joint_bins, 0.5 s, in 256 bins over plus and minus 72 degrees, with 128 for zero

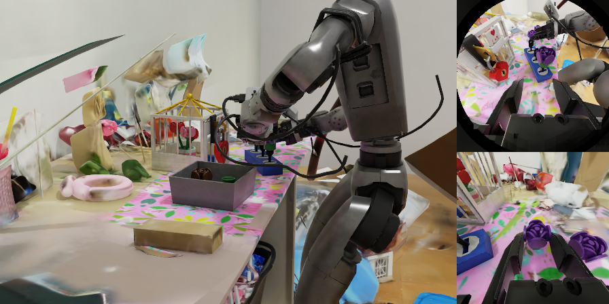R joints 11 -8 -6 15 12 -20 14, 239 -224 34, 95 2 -31, 2 -100 0, 37. L joints -33 74 -66 -15 -40 -10 -24, 187 46 97, 12 -87 -48, -99 -14 0, 48. Camera -66 1226 368, 26 -94 -24, -96 -26 0

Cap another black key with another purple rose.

153 118 140 58 129 168 124 94 109 121 133 142 117 133 103 109
